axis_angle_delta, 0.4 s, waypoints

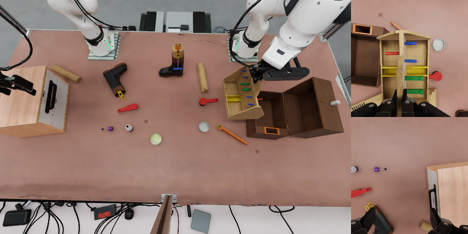R 577 -540 424, -2 -4 -100, 2 -100 4, 88. L 478 363 383, 1 2 -100, 5 -100 -2, 9. Camera 836 32 936, -32 -1 -95, -2 100 0

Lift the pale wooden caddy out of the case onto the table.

right position: 0.0 0.0 0.0; gripper: 8.9
left position: -0.7 -17.5 -1.3; rotation: -0.19 0.12 0.97 5.8; gripper: 0.0
